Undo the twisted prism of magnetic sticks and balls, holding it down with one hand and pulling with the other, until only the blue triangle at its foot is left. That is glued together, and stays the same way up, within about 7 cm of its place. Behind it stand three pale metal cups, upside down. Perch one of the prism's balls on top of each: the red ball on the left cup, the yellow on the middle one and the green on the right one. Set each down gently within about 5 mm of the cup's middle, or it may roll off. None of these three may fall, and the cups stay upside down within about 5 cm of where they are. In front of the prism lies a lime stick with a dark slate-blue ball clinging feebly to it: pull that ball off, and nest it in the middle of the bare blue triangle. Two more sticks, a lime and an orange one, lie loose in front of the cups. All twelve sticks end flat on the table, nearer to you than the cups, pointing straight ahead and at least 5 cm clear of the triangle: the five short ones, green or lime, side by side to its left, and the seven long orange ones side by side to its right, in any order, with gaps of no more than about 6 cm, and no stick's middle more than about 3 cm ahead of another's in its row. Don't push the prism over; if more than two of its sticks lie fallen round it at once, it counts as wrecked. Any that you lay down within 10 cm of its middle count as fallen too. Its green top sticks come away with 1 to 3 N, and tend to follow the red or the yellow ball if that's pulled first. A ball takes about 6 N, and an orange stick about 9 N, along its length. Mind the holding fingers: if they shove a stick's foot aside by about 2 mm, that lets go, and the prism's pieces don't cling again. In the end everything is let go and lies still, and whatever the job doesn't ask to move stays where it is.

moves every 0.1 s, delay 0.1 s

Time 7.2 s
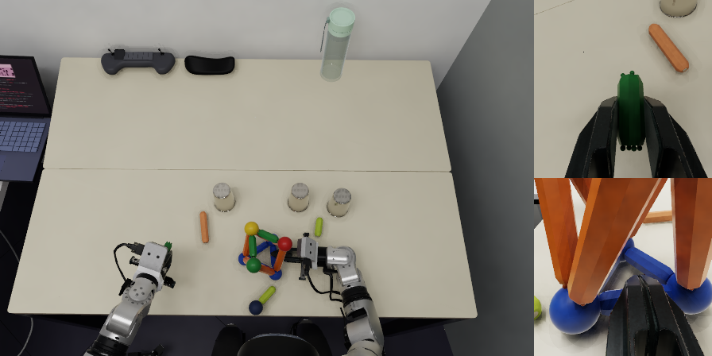C565 R497747315402516510510498599000e546725267 L432735315512562577596513475017e418698240

R502505498 L459548499496479490490
R502505498 L470543496496487494490
R502505498 L484531496497495499490
R502505498 L492522496
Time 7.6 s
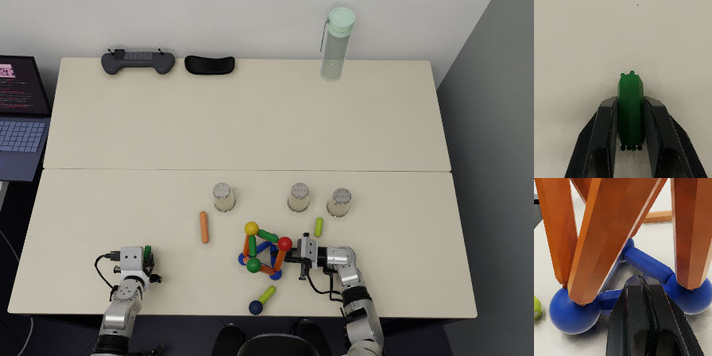C565 R497747315402516510510498599000e546725267 L419749317500564577600500500017e421707241

R502505498 L498512497
R502505498 L500508497
R502505498 L500504498499501501514
R502505498 L500502498500501501511
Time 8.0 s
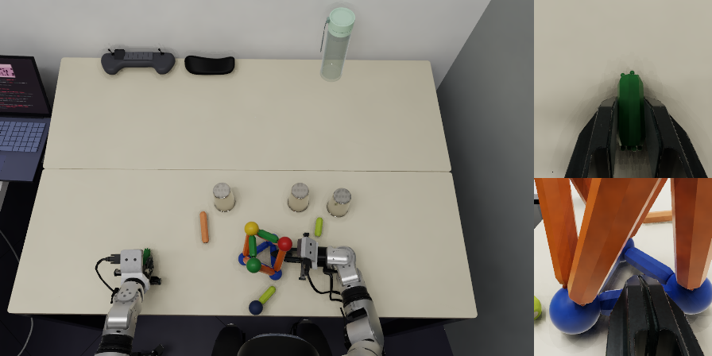C565 R497747315402516510510498599000e546725267 L418754316499564577600500501017e422709241

R502505498 L500501498500501501508
R502505498 L500501498
R502505498 L500502497
R502505498 L500502497
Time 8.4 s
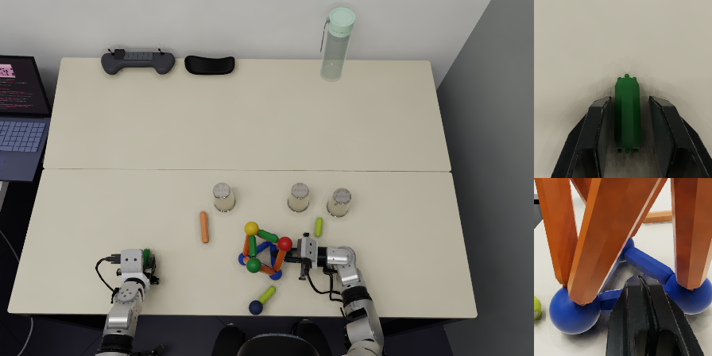C565 R497747315402516510510498599000e546725267 L418754316499564577600500501027e422710241

R502505498 L500501497
R502505498
R502505498
R502505498
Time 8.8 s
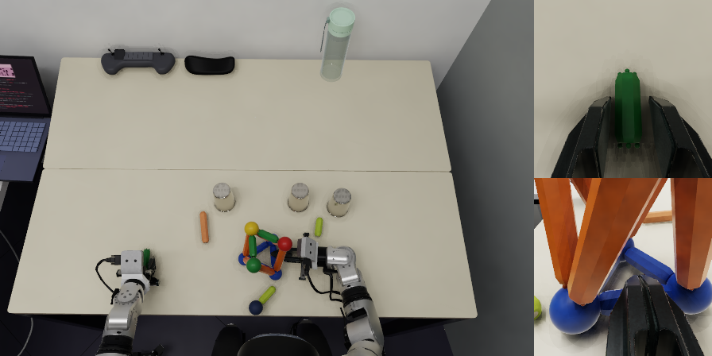C565 R497747315402516510510498599000e546725267 L418754316499564577600501500027e422709241

R502505498
R502505498
R502505498
R502505498
R502505498 L500493499
R502505498 L500486498
R501505498 L501478497
R502505498 L502474498
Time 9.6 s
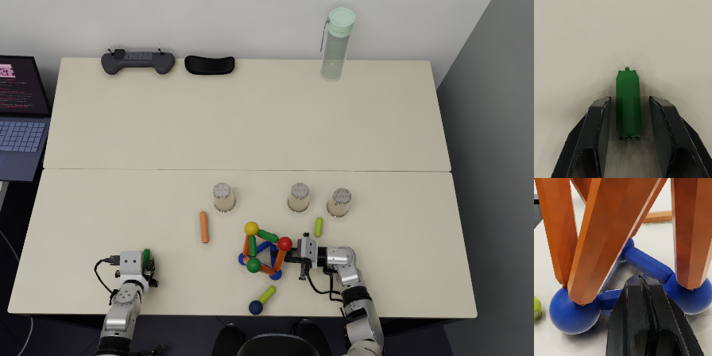C565 R497747315402516510510498599000e546725267 L418753315499565576600502499027e421708240

R502505498 L512471499498511505500
R502505498 L522470500495522512500
R502505498 L536471502493529517500
R502505498 L544473502492530518500
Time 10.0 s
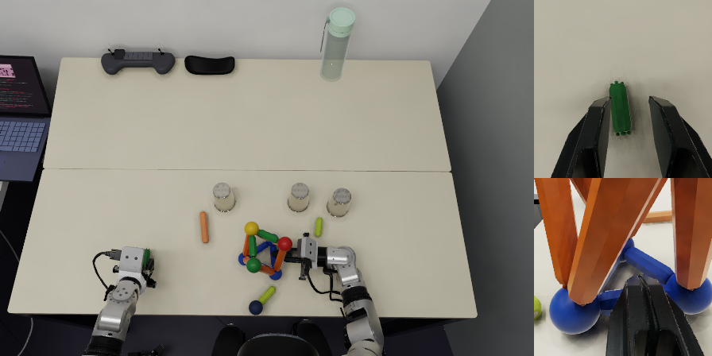C565 R497747315402516510510498599000e546725267 L422742314505568573598511483027e419698240

R502505498 L550473503492530518500
R502505498 L553475502491530518500
R502505498 L555480499489529517505
R502505498 L554487495486528518500
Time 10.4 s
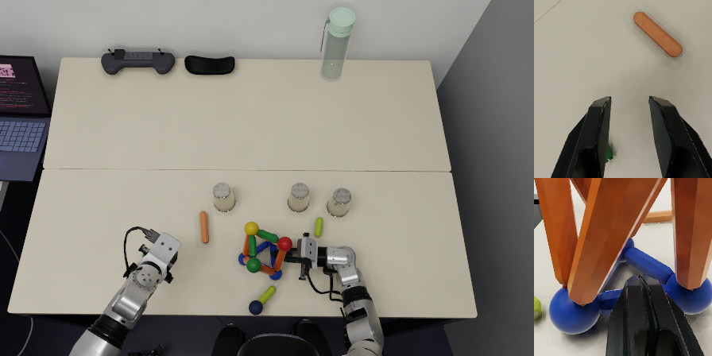C565 R497747315402516510510498599000e546725267 L440729317515574566579531447028e419687250

R502505498 L552496492483527520500
R502505498 L548499492483526523500
R502505498 L545496496485526524500
R502505498 L545493499487526523500
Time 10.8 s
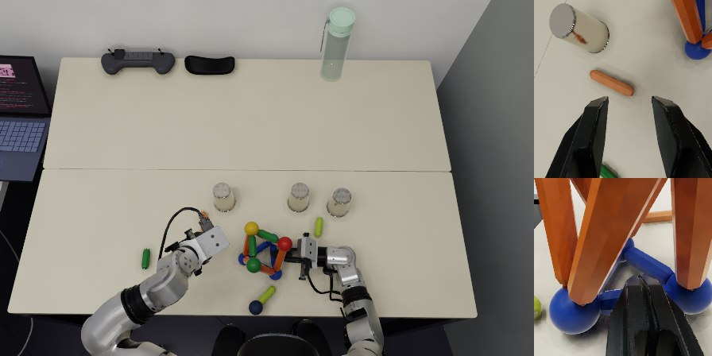C565 R497747315402516510510498599000e546725267 L461721316522582552550537421031e424688267

R502505498 L546492502487527523500
R502505498 L545493504488526522500
R502505498 L543494507489527522500
R502505498 L541494509490528521500
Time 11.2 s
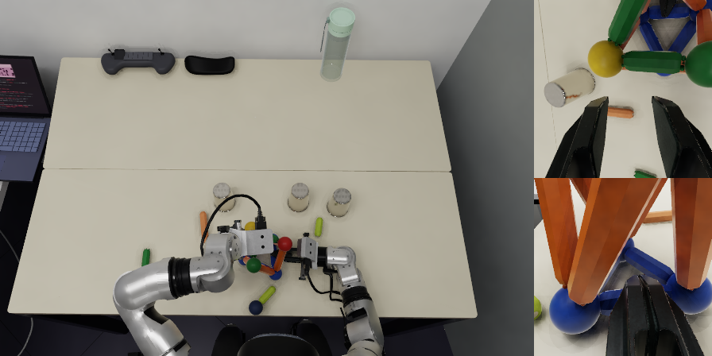C565 R497747315402516510510498599000e546725267 L480716315515592535507535406031e439676282

R502505498 L532497510492528521500
R502505498 L525501511493528520500
R502505498 L512501510497518513500
R501505498 L504498509500508506500
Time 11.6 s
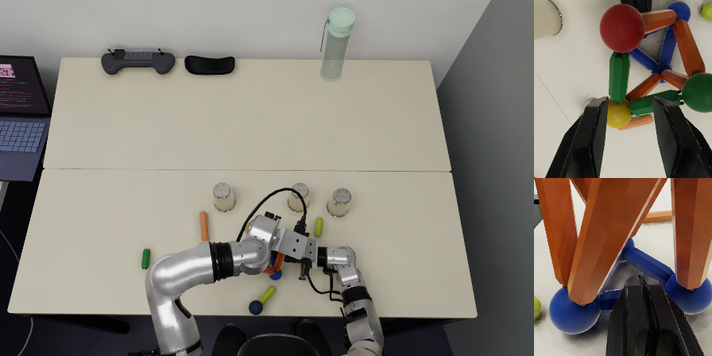C565 R497747315402516510510498599000e546725267 L494716316501598519462518409031e455668287

R502505498 L499495507
R502505498 L500494505
R502505498 L500494505
R502505498 L501494505
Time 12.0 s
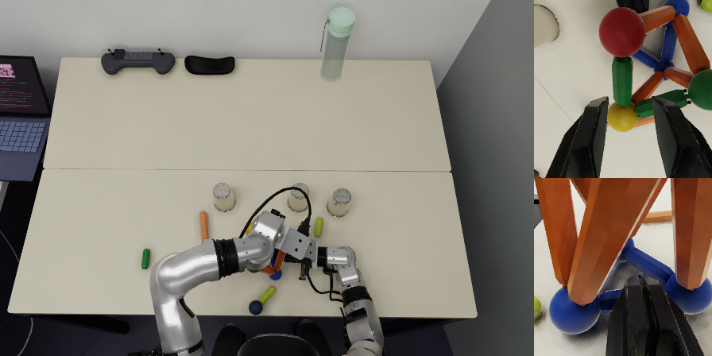C565 R497747315402516510510498599000e546725267 L494717317499598518458516411031e457668288

R502505498 L501496504
R502505498 L501498502
R502505498
R502505498
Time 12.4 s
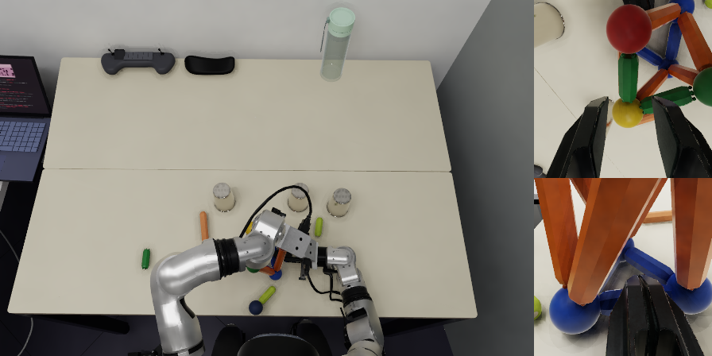C565 R497747315402516510510498599000e546725267 L495716318498598520458517411031e458668288

R502505498
R502505498
R502505498 L500513503
R501505498 L499526505
R502505498 L499530505
R502505498 L499525505
R502505498 L499514504
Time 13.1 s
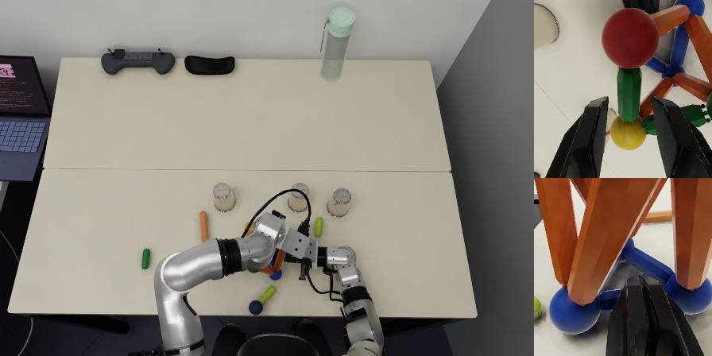C565 R497747315402516510510498599000e546725267 L495723319499598520458518411031e458672289

R502505498 L499508502
R502505498 L500503500
R502505498 L500503499
R502505498 L500503499
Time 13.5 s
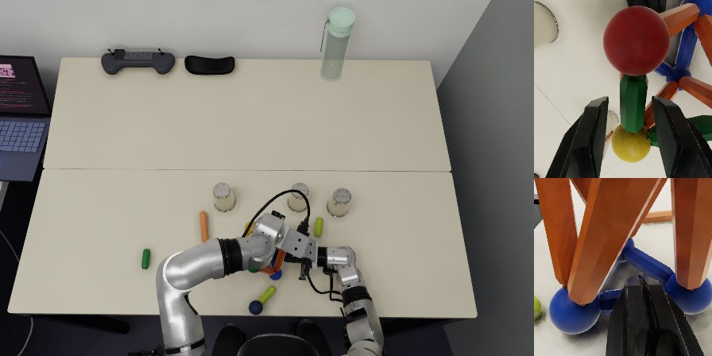C565 R497747315402516510510498599000e546725267 L494725320498598521459519411031e458673290

R502505498 L500503499
R502505498 L500502499
R501505498 L500501499499501501469
R502505498 L500500499499501501469
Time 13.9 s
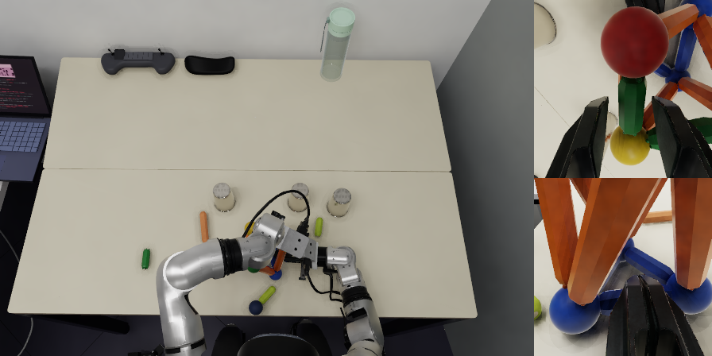C565 R497747315402516510510498599000e546725267 L494726320498598521459518411031e458674290

R502505498 L500500500500500501482
R502505498 L500500500500500500484
R502505498 L500500500500500500484
R502505498 L500499500500500500484
R502505498 L500496500
R501505498 L500492500
R502505498 L500483500
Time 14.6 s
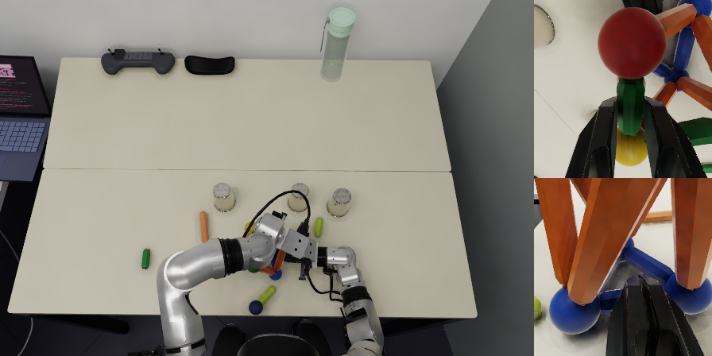C565 R497747315402516510510498599000e546725267 L494726320497598520458517411017e459673290

R502505498 L500474500
R502505498 L501480500
R502505498 L501490499
R502505498 L501498499
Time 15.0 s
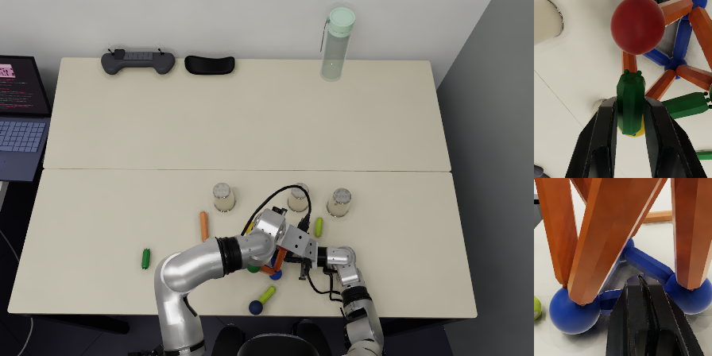C565 R497747315402516510510498599000e546725267 L494720320497598521458517411017e459670288

R501505498 L501498500
R501505498 L501498500
R502505498 L501498500
R502505498
R502505498
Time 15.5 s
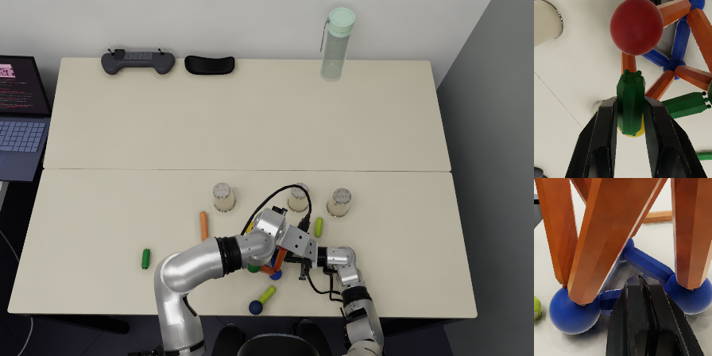C565 R497747315402516510510498599000e546725267 L494719320497598520458517411017e458670288

R502505498
R502505498
R501505498
R502505498
R502505498 L489492499502489495508
R502505498 L478483497504478490500
R502505498 L460487494505470486500
R501505498 L451497491505469486500
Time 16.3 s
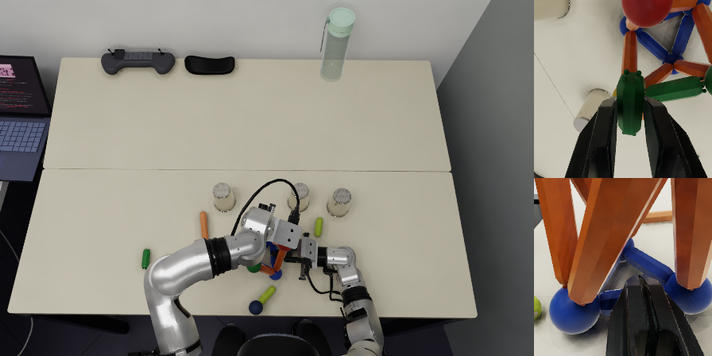C565 R497747315402516510510498599000e546725267 L489715321502597523475523406017e452669286

R502505498 L441510490505468486500
R502505498 L441515489505469487500
R502505498 L442518490506469487500
R502505498 L445518491507470486500
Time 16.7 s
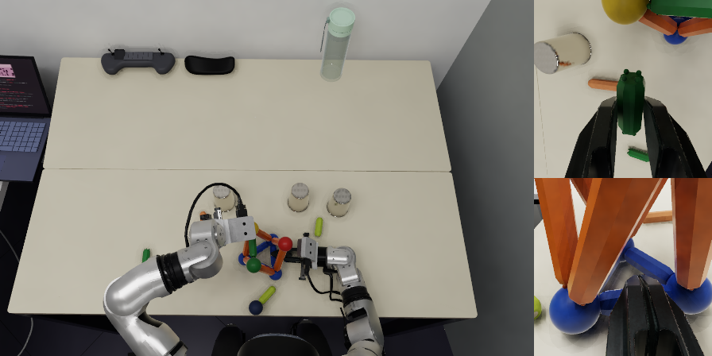C565 R497747315402516510510498599000e546725267 L469717319507595529516528405017e436674280

R502505498 L449520492507470486500
R502505498 L453520494508470486500
R502505498 L460521495509470485500
R501505498 L462521497509469485500
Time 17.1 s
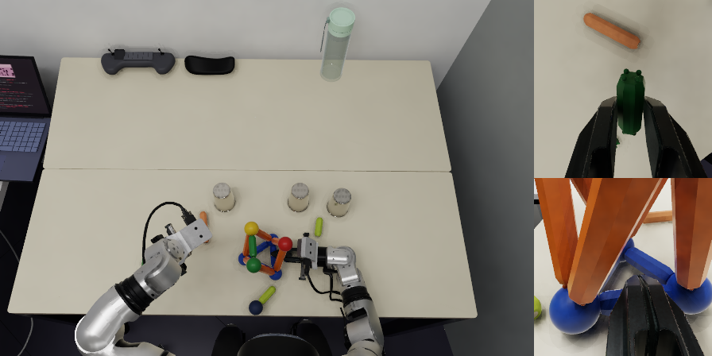C565 R497747315402516510510498599000e546725267 L446728315507592538560526425017e423682265

R502505498 L469523499510469484500
R502505498 L472525500509469484500
R502505498 L476527499509468484500
R502505498 L477527499509467484500
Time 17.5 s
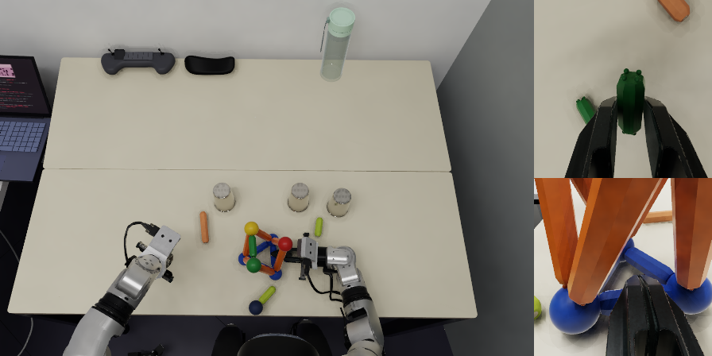C565 R497747315402516510510498599000e546725267 L433738314506588548588518456017e420683256

R502505498 L482529498508466484500
R501505498 L485530497507466485500
R502505498 L492525498504478490500
R502505498 L496521497501489495500
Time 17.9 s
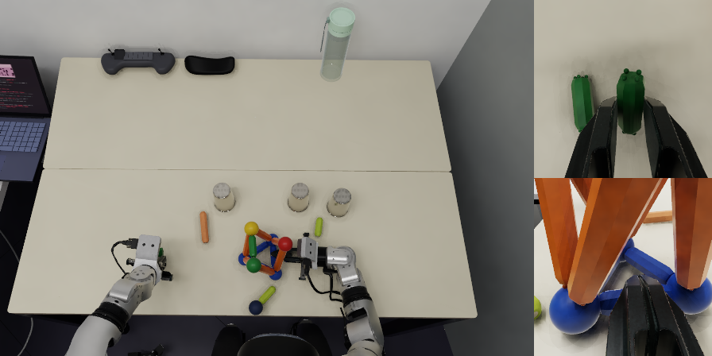C565 R497747315402516510510498599000e546725267 L428747314501582557600503493017e419686254

R502505498 L497518496499497499500
R502505498 L498520494
R501505498 L497516494
R502505498 L498513494
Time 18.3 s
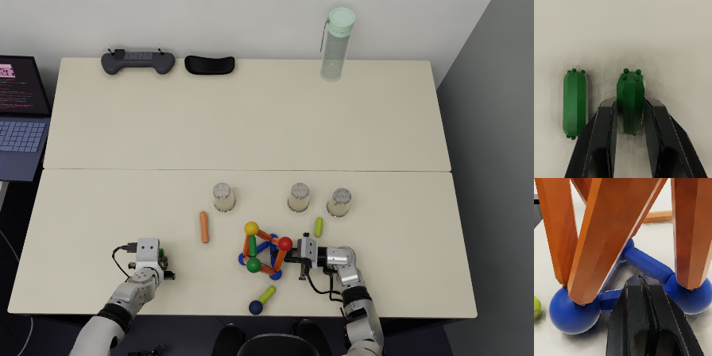C565 R497747315402516510510498599000e546725267 L427751315500581558600500500017e419689254

R502505498 L499512491496500500514
R502505498 L499510490496500500510
R502505498 L500508491497500500505
R502505498 L499506492
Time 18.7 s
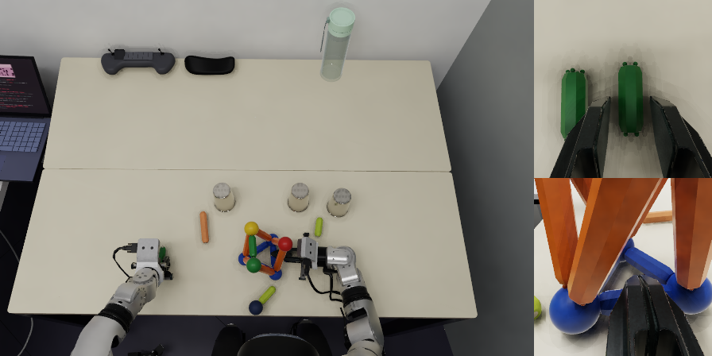C565 R497747315402516510510498599000e546725267 L427753315500581559600500500028e419691255

R501505498 L500505493
R501505498 L500504495
R501505498 L499502497
R502505498 L500501498
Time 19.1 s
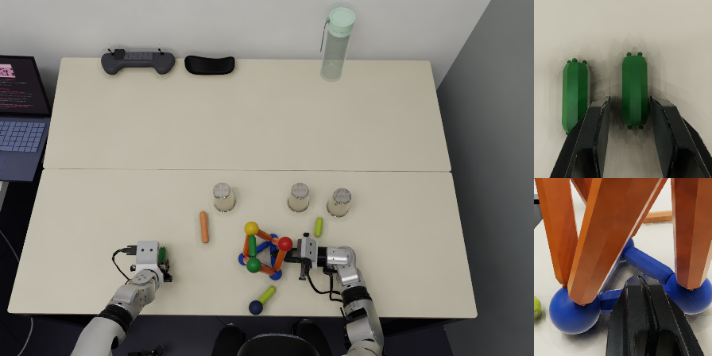C565 R497747315402516510510498599000e546725267 L426754314499582558600500501028e419691254

R502505498
R502505498
R502505498
R502505498
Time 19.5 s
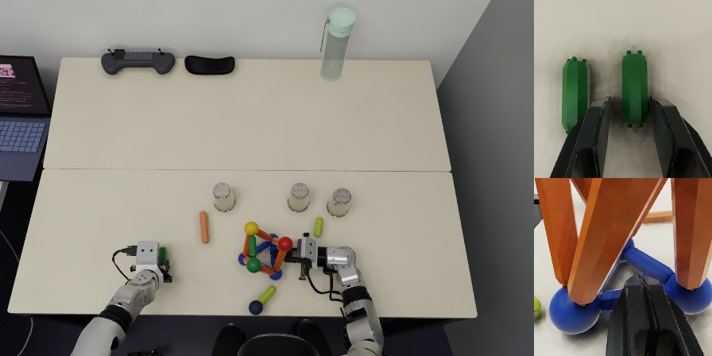C565 R497747315402515510510498599000e546725267 L426754313499582557600500500028e419690254

R501505498
R502505498
R502505498 L500494498
R501505498 L500486498
R501505498 L501478498
R502505498 L503473500
R502505498 L508474498510510502500
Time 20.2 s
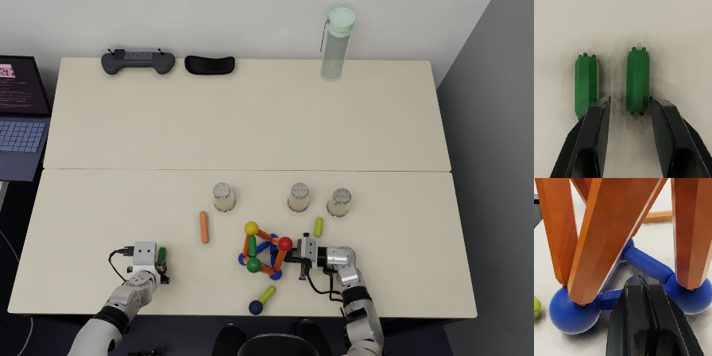C565 R497747315402515510510498599000e546725267 L425750312498583556600502500028e419686253

R502505498 L513478497518519506500
R502505498 L520479497525526508500
R501505498 L526480497527528507500
R502505498 L528480495528528507500
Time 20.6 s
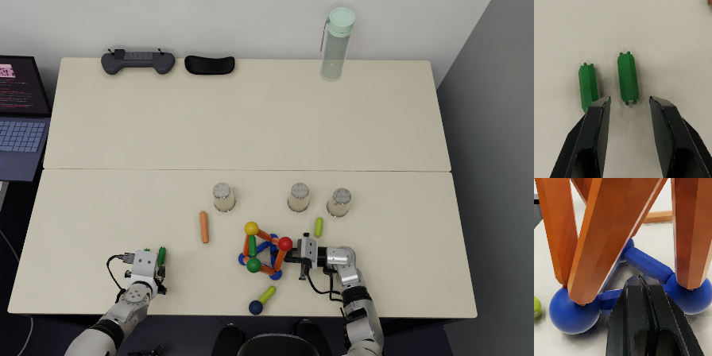C565 R497747315402515510510498599000e546725267 L428744308505572569598511482028e420679249

R502505498 L530481492528528507500
R501505498 L530482491527528508500
R502505498 L530484491526528508500
R502505498 L528486492526527509500
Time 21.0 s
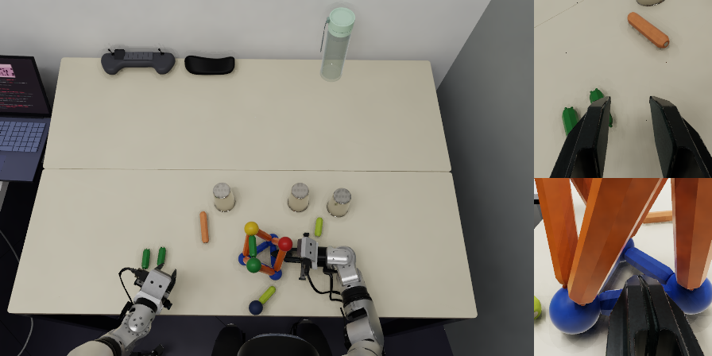C565 R497747315402515510510498599000e546725267 L437738306525548584586528458028e419679248

R501505498 L528487492525527509500
R502505498 L528488493525527509504
R501505498 L528488496525527510500
R502505498 L528488499525526510500
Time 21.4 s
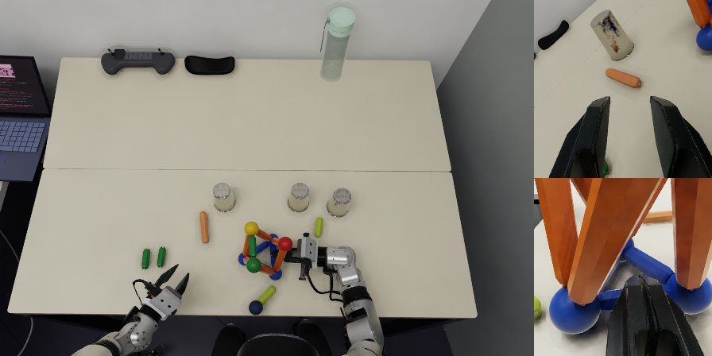C565 R497747315402515510510498599000e546725267 L447733303548525584567551446030e418685247

R502505498 L528488502525526510500
R502505498 L528489505525526510500
R501505498 L527489507526526510500
R501505498 L526490509525525510500
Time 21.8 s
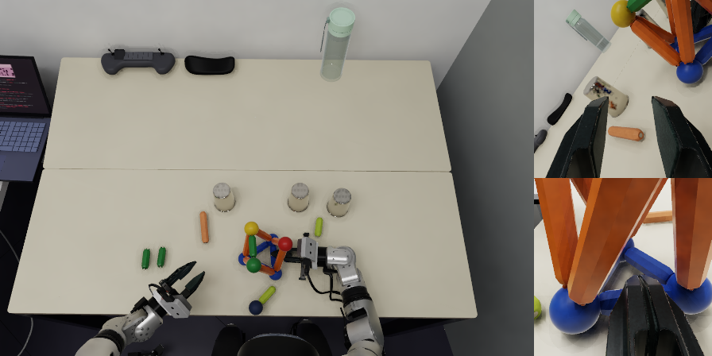C565 R497747315402515510510498599000e546725267 L457729304572506570544573448031e419694249

R502505498 L525491511525525510500
R502505498 L524492512524524511500
R502505498 L523493513524524511500
R502505498 L523493513524524511500
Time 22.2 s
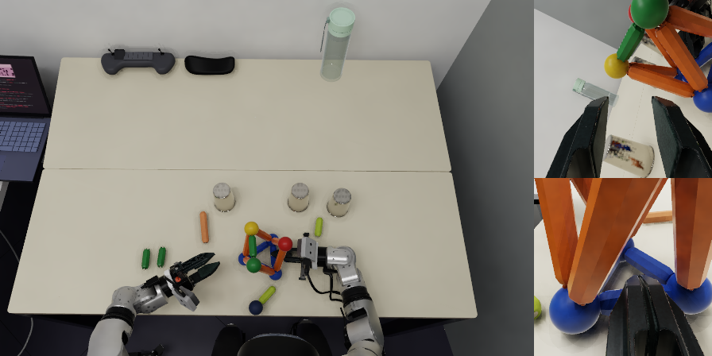C565 R497747315402515510510498599000e546725267 L467726308589496545522591465031e422703257

R502505498 L523495513524524511500
R501505498 L520499510523524511500
R501505498 L519502508522524512500
R501505498 L511505503513516509500
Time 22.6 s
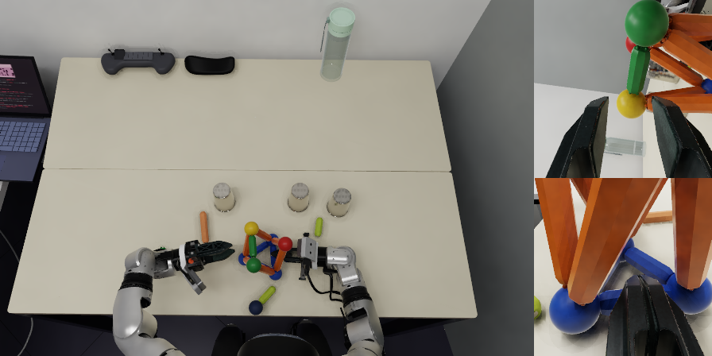C565 R497747315402515510510498599000e546725267 L475722313598494519508599489031e430706270

R502505498 L504506499505507506500
R502504498 L500503498
R502505498 L502498500
R501505498 L503495501
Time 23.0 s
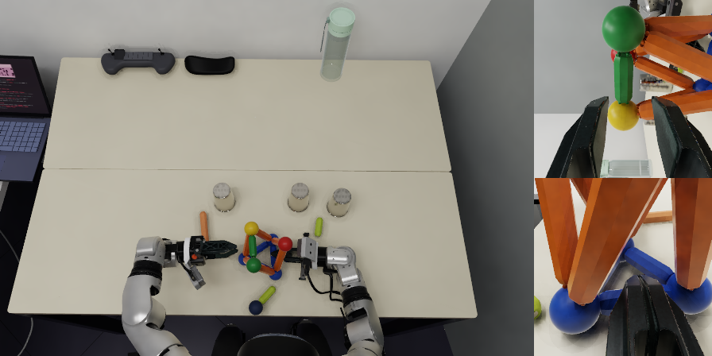C565 R497747315402515510510498599000e546725267 L477725313600502506498600499031e434705276

R501505498 L503495501
R501505498 L503496501
R502505498 L502496501
R502505498 L501498501
